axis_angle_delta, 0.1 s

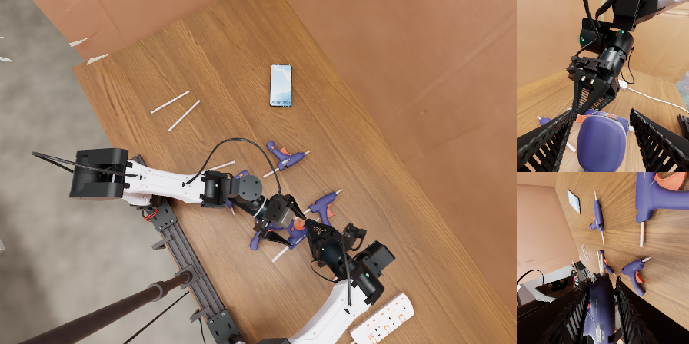R 354 -73 156, -5 81 -58, -18 -58 -80, 30. L 311 -55 204, 44 -87 -24, -86 -48 17, 71. Camera 218 -18 999, 11 17 -98, 85 -52 1

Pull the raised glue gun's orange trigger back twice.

right position: 0.0 0.0 0.0; rotation: -0.08 1.00 -0.01 0.1; gripper: 0.0
left position: -0.2 0.0 -0.2; rotation: 0.05 0.21 -0.98 1.0; gripper: 6.8
